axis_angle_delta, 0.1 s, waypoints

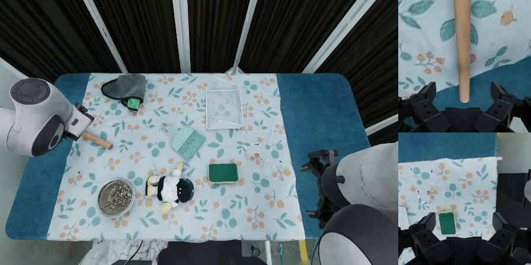R 333 -254 306, 1 0 -100, -100 1 -1, 85. L 554 471 89, 14 32 -94, -91 42 1, 82. Camera 286 -9 746, 37 1 -93, 4 -100 0

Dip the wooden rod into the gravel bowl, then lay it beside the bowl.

left position: -0.5 0.0 -5.3; rotation: -0.12 -0.10 0.99 0.8; gripper: 6.8
